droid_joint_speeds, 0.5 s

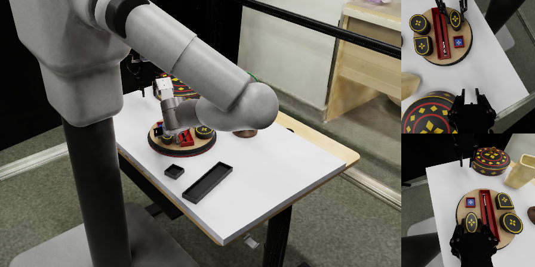R joints 43 47 -109 -111 45 12 -18, 238 7 47, 28 66 -70, 92 -40 0, 40. L joints -62 62 95 -94 -3 -3 -60, 317 236 72, -17 -29 -94, -87 48 1, 31. Camera -359 -932 783, 51 66 -55, 79 -61 0

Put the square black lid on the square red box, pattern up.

[0.04, 0.05, 0.02, -0.12, 0.04, 0.07, -0.02, 0.21, 0.00, 0.00, 0.00, 0.00, 0.00, 0.00, 0.00, 0.57]
